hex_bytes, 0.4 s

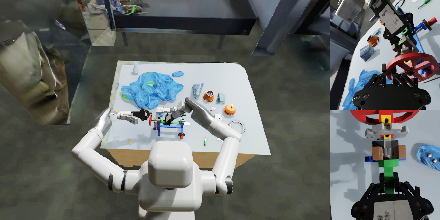R 5 1128 574, -50 86 4, 6 -1 100, 16. L -96 1067 604, 97 18 15, -3 73 -69, 9. Camera 1243, 1 86 51, 100 -1 0

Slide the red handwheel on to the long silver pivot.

800800800800800800ECE7FA7FD7DE7F2816801A77
